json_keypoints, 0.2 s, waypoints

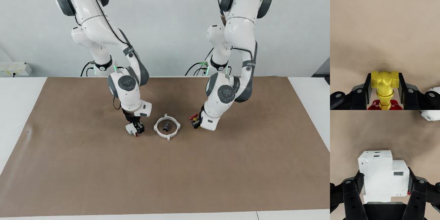R 537 -151 21, -1 0 -100, 81 59 0, 66. L 532 186 31, -18 -11 -98, 46 -89 1, 39. Camera 1036 -32 885, -58 4 -82, 3 100 2
{"right": {"points": [537.5, -150.8, 141.0, 501.9, -175.9, 21.2, 571.4, -125.2, 20.9]}, "left": {"points": [553.9, 198.8, 148.3, 545.3, 159.9, 31.3, 518.1, 212.3, 30.8]}}

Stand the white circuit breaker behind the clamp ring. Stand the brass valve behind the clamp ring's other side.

{"right": {"points": [537.2, -151.2, 138.2, 518.4, -164.0, 18.2, 555.2, -137.1, 18.2]}, "left": {"points": [555.6, 194.9, 136.0, 537.6, 173.4, 18.9, 528.1, 191.0, 18.8]}}
